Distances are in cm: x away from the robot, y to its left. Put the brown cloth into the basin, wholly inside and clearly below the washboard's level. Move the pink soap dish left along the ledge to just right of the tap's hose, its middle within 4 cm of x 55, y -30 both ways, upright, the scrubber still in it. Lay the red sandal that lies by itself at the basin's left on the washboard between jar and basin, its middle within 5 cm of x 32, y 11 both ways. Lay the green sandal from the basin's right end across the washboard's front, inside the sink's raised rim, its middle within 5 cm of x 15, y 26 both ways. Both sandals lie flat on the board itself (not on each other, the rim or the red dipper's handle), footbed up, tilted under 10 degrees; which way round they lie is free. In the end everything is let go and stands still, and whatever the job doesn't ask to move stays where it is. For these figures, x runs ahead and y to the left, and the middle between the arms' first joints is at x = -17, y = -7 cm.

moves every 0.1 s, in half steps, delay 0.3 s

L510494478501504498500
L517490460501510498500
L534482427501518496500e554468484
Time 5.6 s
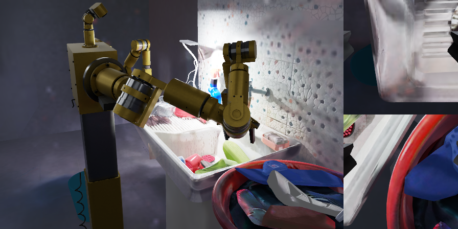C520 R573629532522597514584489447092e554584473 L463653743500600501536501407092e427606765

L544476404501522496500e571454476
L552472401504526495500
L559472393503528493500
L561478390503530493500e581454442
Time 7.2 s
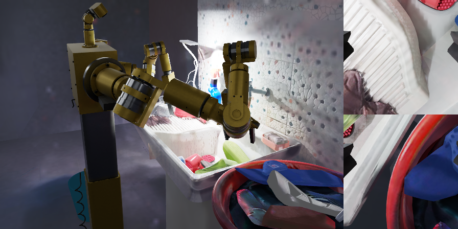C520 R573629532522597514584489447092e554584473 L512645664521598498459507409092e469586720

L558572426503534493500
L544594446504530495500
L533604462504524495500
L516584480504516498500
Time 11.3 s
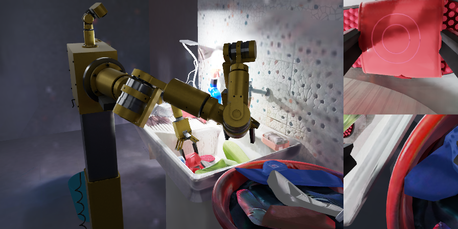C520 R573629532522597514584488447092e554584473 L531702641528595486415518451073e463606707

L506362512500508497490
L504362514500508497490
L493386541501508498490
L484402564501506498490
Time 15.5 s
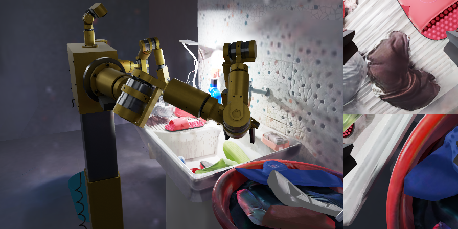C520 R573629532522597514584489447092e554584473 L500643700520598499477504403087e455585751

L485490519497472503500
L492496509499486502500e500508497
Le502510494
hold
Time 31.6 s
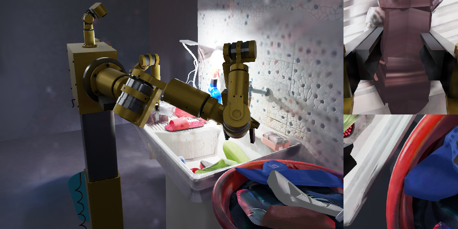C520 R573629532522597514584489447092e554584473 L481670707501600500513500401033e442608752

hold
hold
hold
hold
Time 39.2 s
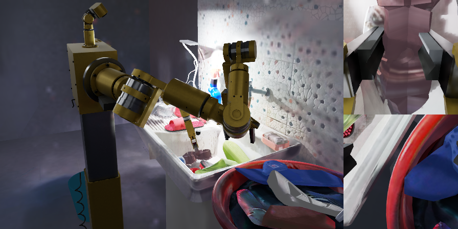C520 R573629532522597514584489447092e554584473 L542704647529595494504493400034e463606696

hold
hold
hold
hold
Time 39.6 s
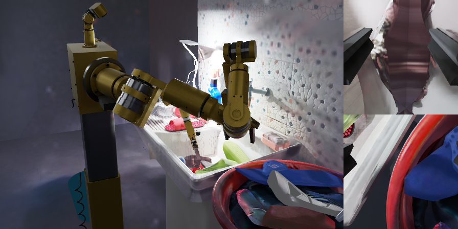C520 R573629532522597514584489447092e554584473 L542704647530595494504493400058e463607697

hold
hold
hold
hold
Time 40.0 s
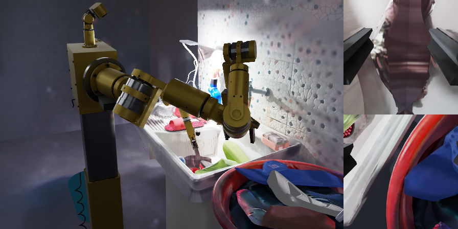C520 R573629532522597514584489447092e554584473 L542704647530595494504493400058e463606697

L497474500
L494446501
L495410503
Re496474473 L495380503
Re494468469 L496364502
R503496493 L494360501
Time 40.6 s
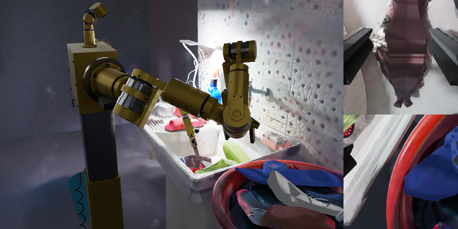C520 R573629532522597514584489447092e554584473 L540697647529596495504493400058e464604699

L488362508500502497500
L485366516500504500500
Re493476477 L470374537502506501506
Re495474475 L460382550502508501506
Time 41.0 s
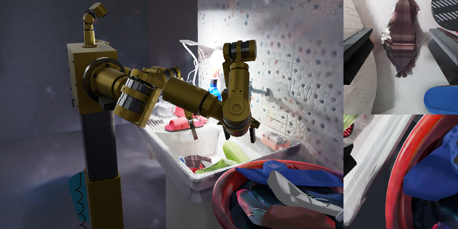C520 R573628532522597513584488447092e553580469 L536667648529596495504493400058e469592706

R502498494 L446406570502510504510
L437422583502510504507
L433444595502512504511
L429458600503514505508
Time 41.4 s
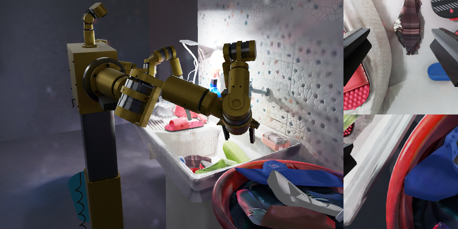C520 R573629532522597513584488448092e553578468 L527646657526596495499495400063e470583714

Re496482486 L424466606505512507512
Re496482486 L423468605503512505509
R521496512501508496500 L426472607503514505511
R540498533503516493500 L428474611503512505507
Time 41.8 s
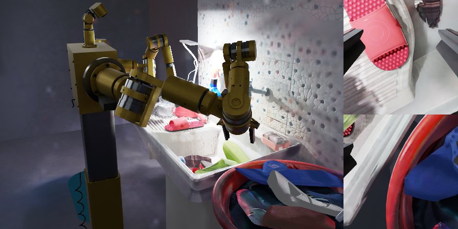C520 R572629532521597514585489448092e553578468 L509635679519598495488498401076e466580732

R562494560509526486500 L432478612502510504507
R583492578510534482500 L435482615500510503500
R591490587508534481500 L440486619502510501500
R592490593509534479500 L439490623500508500500
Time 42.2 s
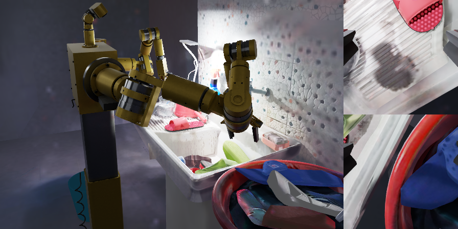C520 R579628536527595513578486439092e554577471 L495630698515599496478499402086e458580747

R591490594509534479500 L439492623500508500500
R592490593509536479500 L440494624500508500500e390500578
R590488592509534479500 L444496620500506500500e386496570
R583490585507530482500 L444494620500504500500
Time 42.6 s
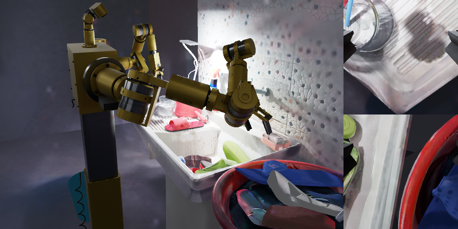C520 R600626552544589508554481418092e556580490 L482627723514599495468500405088e442581764

R562492566506522487500 L457496588
R542492552503514490500 L468498562500500500500
R525490526501506493500 L484500529
R508492512 L495500509e484492507
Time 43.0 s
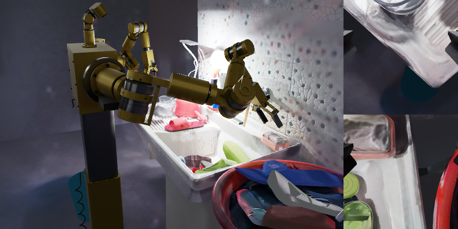C520 R619625570557582500526482405092e555581511 L470626749514599495462501408088e422581777

R507492503 Le491490505
R507494501
R507494501
R506494499
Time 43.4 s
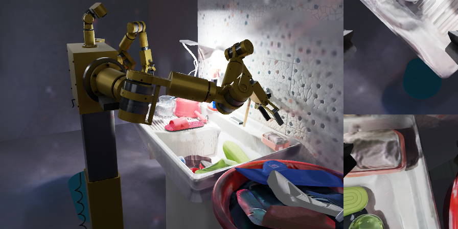C520 R622625573559581499523482404092e554580517 L468626753513599495461501408088e417581779

R503496500
hold
hold
hold
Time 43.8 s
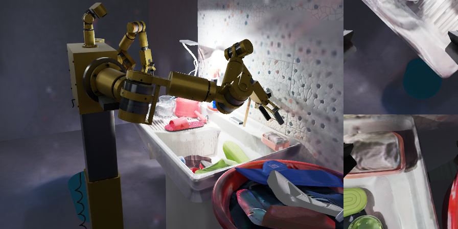C520 R622624573560580499523481404092e554580516 L468626753514599495461501408088e416581779

R517514483
R532528464
R553548435
R569562415
R568572411
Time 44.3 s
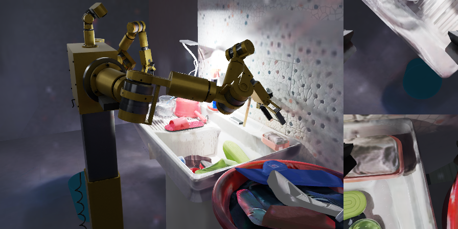C520 R625625572560580499523482404092e554580514 L468626753514599495461501408088e416581779

R558574419
R529572454
R507566485
R493548512
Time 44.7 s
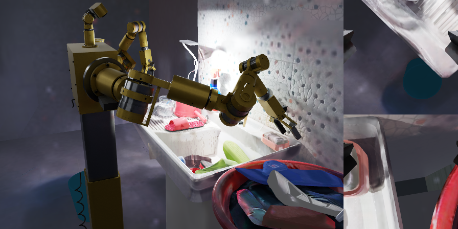C520 R638636558561579500523482404092e555586501 L468626753514599495461501408088e416581779

R487536523
R485522534
R483516540
R480508550
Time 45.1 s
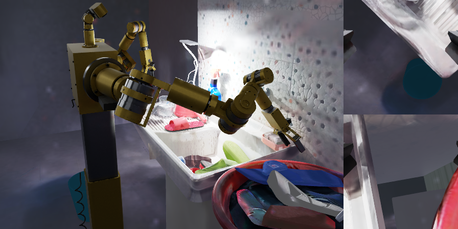C520 R640648555560580499522482404092e554591498 L468626753514599495461501408088e416581779

R477504556
R478500559
R479500558
R476500561
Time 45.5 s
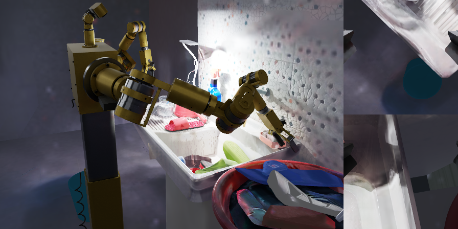C520 R637651563560580498522481404092e553593505 L468626753514599495461501408088e416581779

R476500561
R479500555
R480500550
R488500531
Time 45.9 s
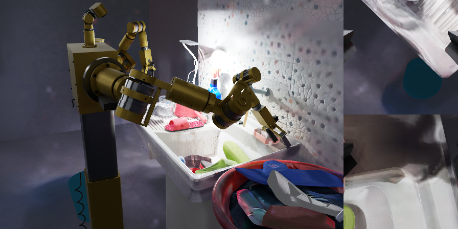C520 R633651574560580498522481404092e551593515 L468626753514599495461501408088e416581779

R494500513
hold
hold
hold
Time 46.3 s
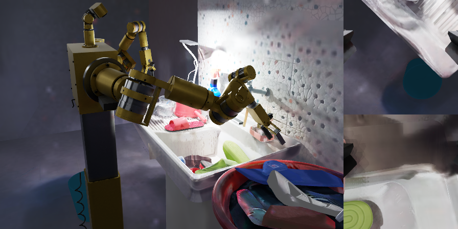C520 R630652581560580498523481404092e549592521 L468626753514599495461501408088e416581779

hold
R490484487501500498500
R482470475
R462478477504500498500
R440490488507500498500
R409506498508500496500
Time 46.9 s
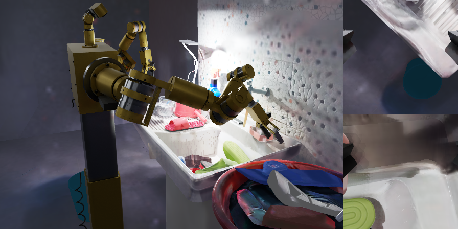C520 R628649581560580500523482404092e550592520 L468626753514599495461501408088e416581779

R390516506511500496500
R379524510513498497500
R377524508513498497500
R375528504510498498500
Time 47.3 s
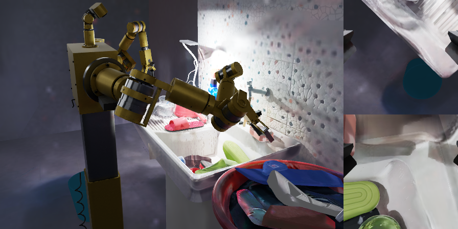C520 R613647579562578504521488403092e550596513 L468626753514599495461501408088e416581779

R375530502510498498500
R374534496508496499500
R375538492506496499500
R380540485e510466529
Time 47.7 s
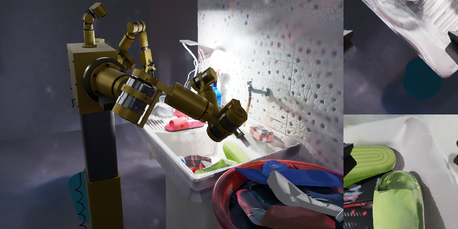C520 R584652579564576511520497402092e546605512 L468626753514599495461501408088e416581779

R390536483
R433514484498496496500
R454510493e506458541
R478504498e502476523
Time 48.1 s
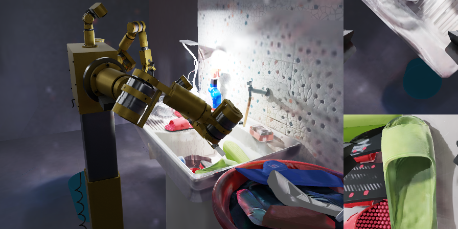C520 R561661576563577513519501402092e544607516 L468626753514599495461501408088e416581779

R497498503
hold
hold
hold
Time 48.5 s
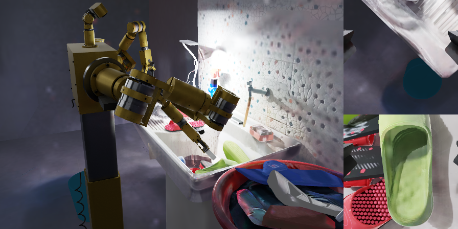C520 R552663574564576514521500402092e545600522 L468626753514599495461501408088e416581779

R492520494
R486538489501498498500
R480564484
R480580484498496499500e489528491
R486572486e492516494
R497554495
